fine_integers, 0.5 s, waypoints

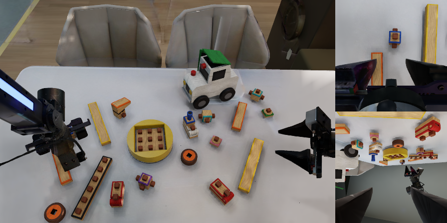R 313 -294 177, 43 80 -43, -88 48 1, 61. L 456 288 74, 40 15 -90, 37 -93 1, 59. Camera 5 27 702, 64 -7 -76, -11 -99 0
31267,-29423,17711,-10578,17904,6827,6143,45633,28777,7370,-29393,-5672,-6695,5936

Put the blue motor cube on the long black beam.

31260,-29413,17692,-10591,17917,6839,6300,49362,28989,5746,-29064,-5150,-7819,5901
